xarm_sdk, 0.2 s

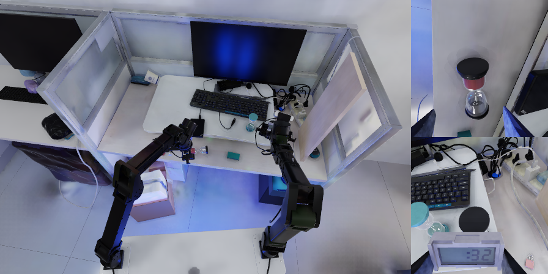R 471 -397 193, 82 -24 -53, -35 -93 -12, 62. L 451 -3 91, 33 -15 -93, 95 4 32, 65. Camera -103 -49 989, 57 -3 -82, -6 -100 0
right.set_servo_cartesian([471.0, -397.4, 193.2, -166.9, -57.3, -31.7])
right.set_gripper_position(598)
left.set_servo_cartesian([450.5, -3.0, 90.9, 160.8, 8.9, 89.2])
left.set_gripper_position(631)

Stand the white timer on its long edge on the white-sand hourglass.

right.set_servo_cartesian([493.6, -405.5, 204.9, -163.6, -69.4, -30.3])
right.set_gripper_position(461)
left.set_servo_cartesian([450.4, -3.1, 90.8, 160.7, 9.0, 89.2])
left.set_gripper_position(620)
